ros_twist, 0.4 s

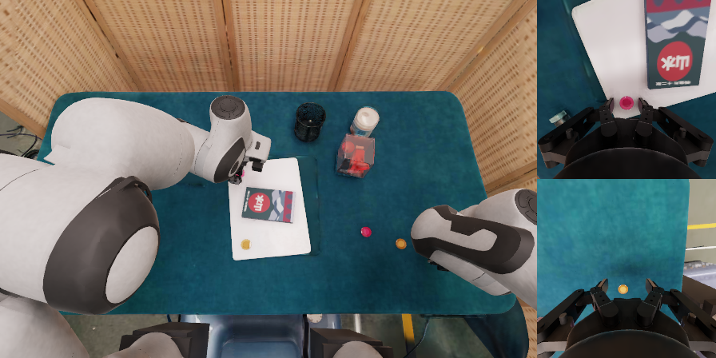R 306 -445 76, -1 0 -100, -100 7 1, 74. L 518 73 24, 0 1 -100, -98 18 0, 49. Camera 159 -22 860, 37 1 -93, 4 -100 0

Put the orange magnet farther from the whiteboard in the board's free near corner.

right_twist: {linear: {x: 0.025, y: 0.066, z: -0.070}, angular: {x: 0.00, y: 0.00, z: 0.00}}
right_gripper: {position: 0.074}
left_twist: {linear: {x: -0.025, y: 0.089, z: 0.085}, angular: {x: -0.01, y: -0.01, z: 0.00}}
left_gripper: {position: 0.074}
